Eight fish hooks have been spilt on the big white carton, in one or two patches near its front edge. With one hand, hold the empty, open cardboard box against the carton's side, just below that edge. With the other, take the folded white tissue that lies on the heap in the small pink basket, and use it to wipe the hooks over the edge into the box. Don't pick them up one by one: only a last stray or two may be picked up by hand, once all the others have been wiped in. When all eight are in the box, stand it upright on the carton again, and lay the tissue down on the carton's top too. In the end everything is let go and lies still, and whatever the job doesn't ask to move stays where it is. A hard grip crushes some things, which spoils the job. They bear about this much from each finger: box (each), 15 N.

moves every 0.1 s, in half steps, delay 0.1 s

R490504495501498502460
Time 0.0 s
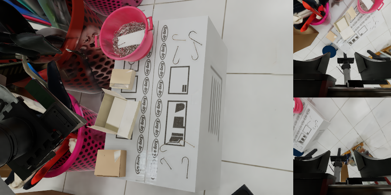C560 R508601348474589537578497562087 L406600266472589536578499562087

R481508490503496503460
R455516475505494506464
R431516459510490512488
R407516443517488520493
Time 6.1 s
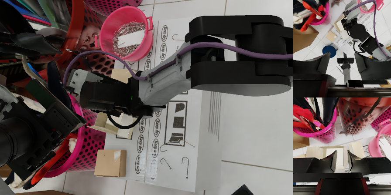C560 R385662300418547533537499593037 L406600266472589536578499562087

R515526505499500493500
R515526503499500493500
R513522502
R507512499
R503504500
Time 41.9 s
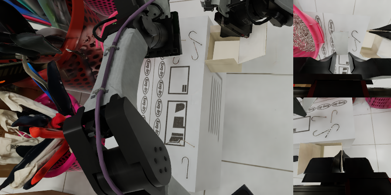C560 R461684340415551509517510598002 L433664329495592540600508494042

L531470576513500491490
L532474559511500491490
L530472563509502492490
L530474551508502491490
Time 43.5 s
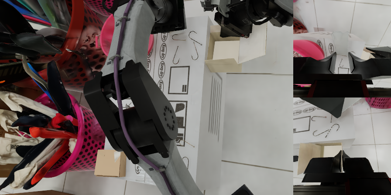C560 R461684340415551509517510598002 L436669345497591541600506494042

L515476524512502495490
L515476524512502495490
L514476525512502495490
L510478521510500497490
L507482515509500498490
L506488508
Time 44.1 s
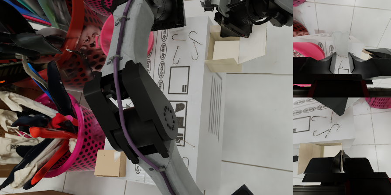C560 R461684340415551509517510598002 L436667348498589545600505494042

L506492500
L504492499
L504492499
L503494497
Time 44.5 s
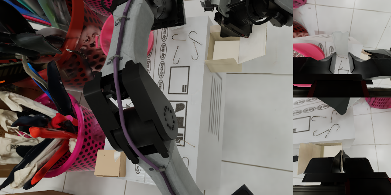C560 R461684340415551509517510598002 L436667349498589546600505495042

L503494497
L503494497
L500494497
L500494497
L499494498
L499494498
L499494498
L499494498
L499494498
L500502500
L501508502
L501508502
L500514503
L500520503
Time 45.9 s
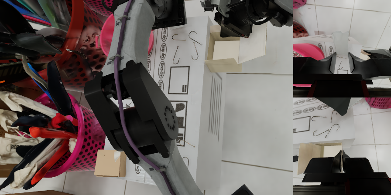C560 R461684340415551509517510598002 L437667349499589546600505494042

L500524503
L501528502
L500532500
L502532499
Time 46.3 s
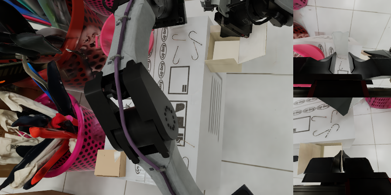C560 R461684340415551509517510598002 L437667350498588547600505494042

L502530499
L502526499
L500526497
L500526497
L500526497
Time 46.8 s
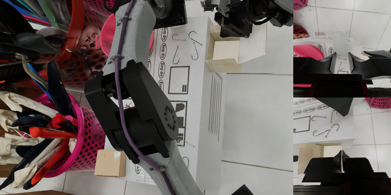C560 R461684340415551509517510598002 L437668350498588548600505494042

L500526497
L502524496
L502524496
L500524494
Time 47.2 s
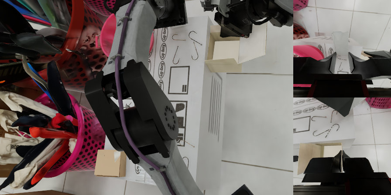C560 R461684340415551509517510598002 L437668350498588548600505494042

L499520496
L499516496
L499508498
hold
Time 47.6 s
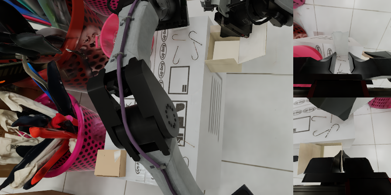C560 R461684340415551509517510598002 L437671349499588547600505494042

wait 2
L499506498
L499512498
L499512493
L499508490
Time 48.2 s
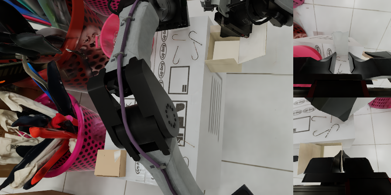C560 R461684340415551509517510598002 L437672349499589546600505494042

L499504483
L501504473
L503504461497498500490
L505504451494496500490
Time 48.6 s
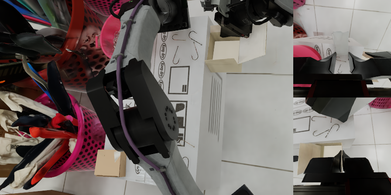C560 R461684340415551509517510598002 L437672349498587549600505494042

L510504441493494498490
L515506432487492498490
L519506423485492497490
L522506424485492497490
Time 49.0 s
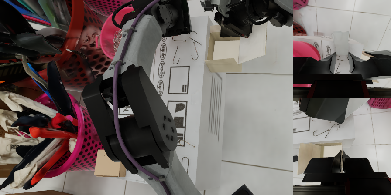C560 R461684340415551509517510598002 L438672346497585553600505497042

L522506421483494499490
L525506421483494499490
L518504435483494499490
L513502444483496499490
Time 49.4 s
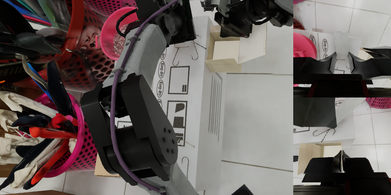C560 R461684340415551509517510598002 L440672340496585553600505500042

L509500453484498500490
L508498454486498499490
L508496454485500497490
L508494457483500499490
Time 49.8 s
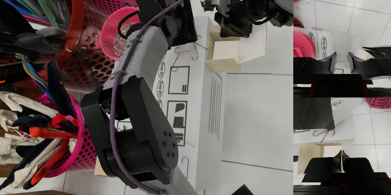C560 R461684340415551509517510598002 L441672339495585553600505502042

L508484457483500499490
L508476457484500500490
L508460454485488497490
L508446454487476498490
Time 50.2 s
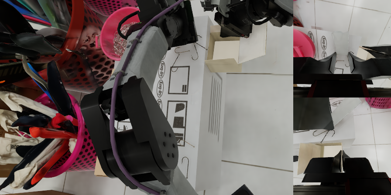C560 R461684340415551509517510598002 L441672338495586551600504502042

L504438452490458498490
L496430456497444500490
L489428459503428503490
L484432456507416505490
